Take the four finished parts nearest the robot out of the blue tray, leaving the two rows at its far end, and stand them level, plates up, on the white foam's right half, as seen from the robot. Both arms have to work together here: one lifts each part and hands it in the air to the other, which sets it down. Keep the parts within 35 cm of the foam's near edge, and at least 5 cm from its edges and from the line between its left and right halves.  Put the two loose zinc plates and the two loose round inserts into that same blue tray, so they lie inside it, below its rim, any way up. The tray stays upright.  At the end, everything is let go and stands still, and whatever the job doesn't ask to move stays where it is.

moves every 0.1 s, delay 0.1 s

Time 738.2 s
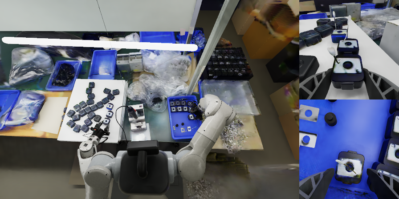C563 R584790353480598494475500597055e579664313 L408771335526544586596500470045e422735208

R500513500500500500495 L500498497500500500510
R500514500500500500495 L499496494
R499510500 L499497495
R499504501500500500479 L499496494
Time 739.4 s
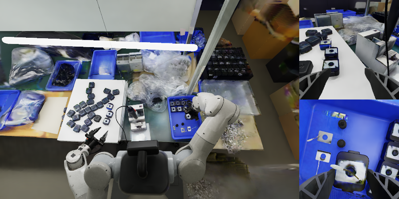C563 R571774346490599492470505595046e571644308 L412752314547541578587495451058e421721195

R456468477498495492490 L524471477500518496500
R456468477498495492490 L517470482500517495500
R456468478499495492490 L511471488500517495500
R457469477499495492490 L504471495500517496500e456484513
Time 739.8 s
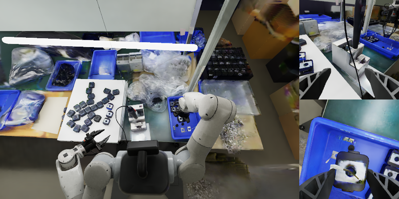C563 R553761337502599489466511593046e559630303 L421739306569537562570489429058e413716195

R457469477498494493490 L500471499501517496500e450479517
R475482487499496496490 L498486499500510498500
R493494497 L497498500
hold
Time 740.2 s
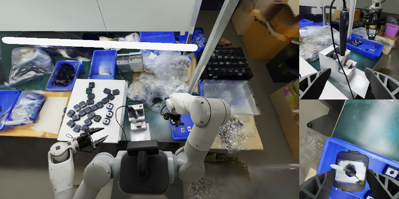C563 R540751330511599487461516591046e549623297 L422730305581534549555487418058e399711200

hold
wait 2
R493501502e496501502
R472506504503501501490e486503507
R445511503505500502490e474506512
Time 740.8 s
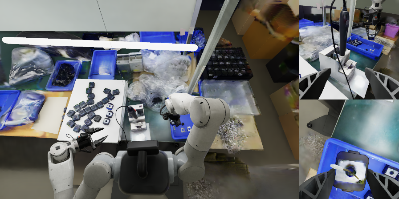C563 R537752330511599489462515591046e546623298 L422730305581533549555487418058e399711200

R425516492504499502490e464510516
R414521477e457515517
R414523458e454519516
R422521443497498500490e457521513
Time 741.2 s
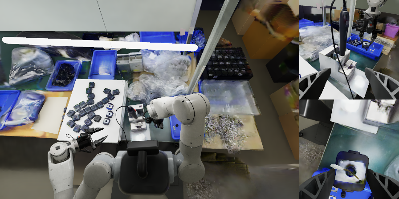C563 R506759325509599494464509593046e532627304 L422730305581533549555487418058e399711200

R437516435495498499490e462520509
R454510442495497499490e471517505
R474505461496497500490e482511503
R489502485e493505501
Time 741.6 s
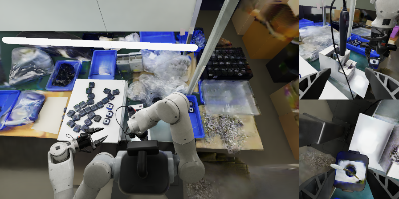C563 R484765302511599489462515591046e518634307 L422730305581533549555487418058e399711200

R498500497
R499500500
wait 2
L502505499e502502499
L506519496499500500500e508506498
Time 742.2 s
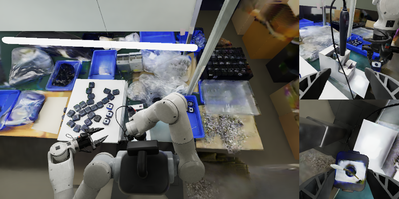C563 R482765300511599488461515591046e516635307 L422731305581533549555487418058e400711199

L513536494497499500500e516513496
L523548492496500499500e524518496
L535553490497502498500e529521497
L548553489498504498500e534523498
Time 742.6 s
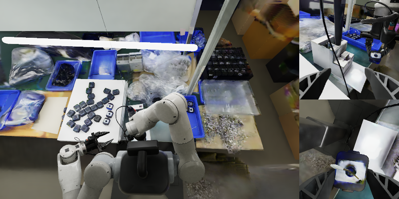C563 R482765300511599488461515591046e516635307 L430747301581536546555483418058e407717198

L559548490500506497500e537523500
L566538493502507497500e536521502
L567528495503507497500e534518504
L562516497504508496500e530515505
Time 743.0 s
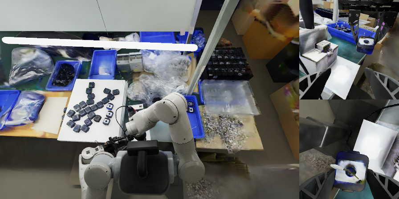C563 R482765300511599488461515591046e516635307 L455767297586533539546481413058e421725198

L549508499504507497500e522512506
L529503500503504499500e514506503
L511500501e506502501
L502499502
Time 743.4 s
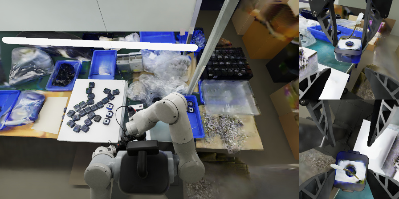C563 R482765300511599488461515591046e516635307 L472771295590529533538484409058e430729199

L500500502
L500500502
hold
hold
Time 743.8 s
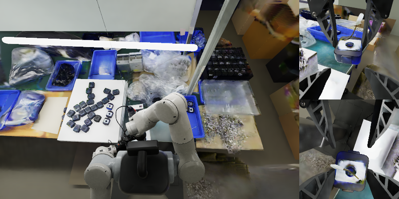C563 R482765300511599488461515591046e516635307 L472771296590529533538484409058e430730200

hold
L507495503
L514490505
L517487506e488497499
L517487507e483497500
L510493501500501499472
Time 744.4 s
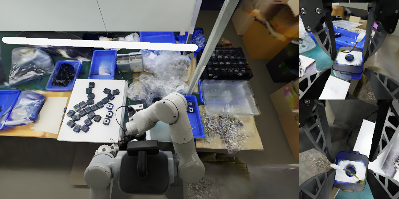C563 R482765300511599488461515591046e516635307 L477767298590529534539485409058e429729200

L503498499500500499472
L500500499500500500485
L500500499500500500485
L501500499500500500485
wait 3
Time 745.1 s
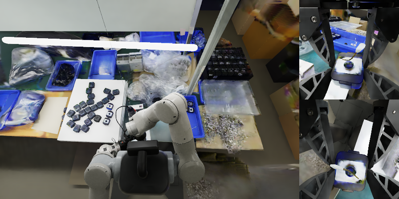C563 R482765300511599487461516591045e516635307 L479766299590529534539485409046e427729199

hold
R500500500500500500517
R500500501500500500517
R498479503500500500512 L481487492
R496459504e523480490 L461474486e473477488
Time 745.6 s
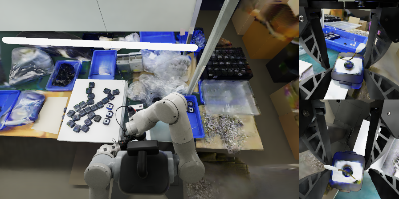C563 R482763300511599487461516591061e518634307 L478765298590528533539484409046e427727198

R512458514e536477489 L453471493504493500490e481470482
R530466519 L452472501507487499490
R540469521 L451472503508484497490
R540470521 L451472503509484497490
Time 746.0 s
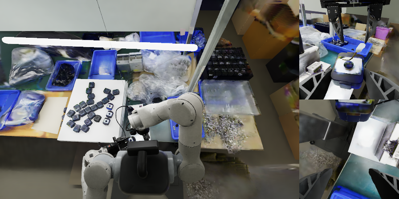C563 R489748306511599488461515591062e532626301 L459752296586523546549490414046e424717192

R540470522 L451473503508484498490e507478487
R540470522 L450472503508483498490e504479489
R523482512 L471486501504490499490
R506495502 L491499500
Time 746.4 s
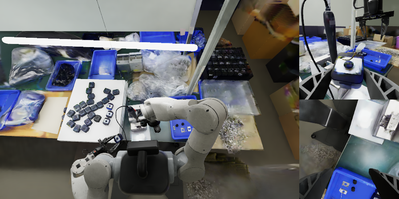C563 R505736315511599488461515591062e546620294 L440740297574512566567497425046e428710187

R500500497 L498500500
R500500498
R500500498
R500500498
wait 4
L495509504498501501490e492506504
L483530513493503506490e474520515
L465551527488504512490e455532529
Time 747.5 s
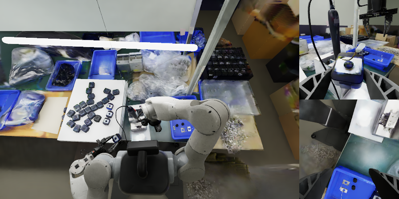C563 R505735315511599488461515591062e547619292 L437743298574516566567497426046e425712189

L445558540486502516490e444534543
L432552546486499518490e444528549
L432536544488497518490e454517546
L452518530493497512490e471508531
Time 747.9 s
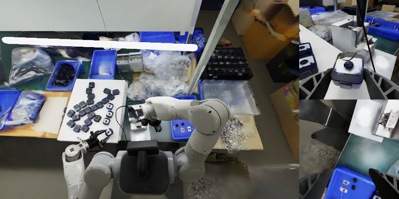C563 R505735315511599488461515591062e547619292 L414765315567546558566498425046e406723204

L480506513498498504490e489502512
L497503502
hold
hold
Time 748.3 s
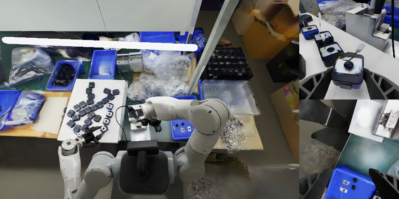C563 R505735315511599488461515591062e547619292 L405768320562553558568500427046e399725211

hold
L501506500
L500512500
L499509500
L499503500500500500514
L500500500500500501513e496495498
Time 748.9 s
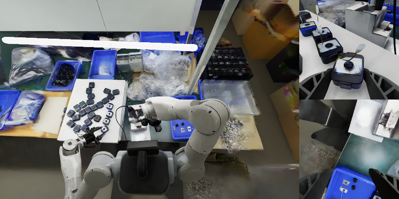C563 R505735315511599488461515591062e547619292 L405771320562553558568500427047e399725211

L485486486500500501509e494485490
L472473472
L465470468
L465471467
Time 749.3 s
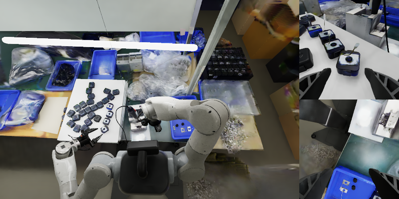C563 R505735315511599488461515591062e547619292 L398764313562553558568500427058e398720207

L479484481e493478490
L493497495e493484495
L500502498
hold
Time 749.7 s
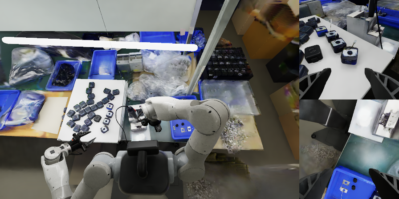C563 R505735315511599488461515591062e547619292 L391758306562553558568500427058e396714204

hold
hold
hold
hold
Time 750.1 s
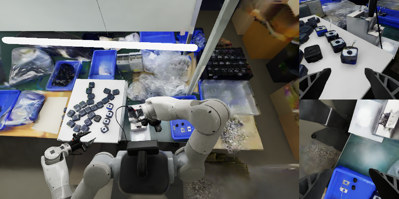C563 R505735315511599488461515591062e547619292 L391758306562553558568500427058e396714204

hold
hold
hold
hold
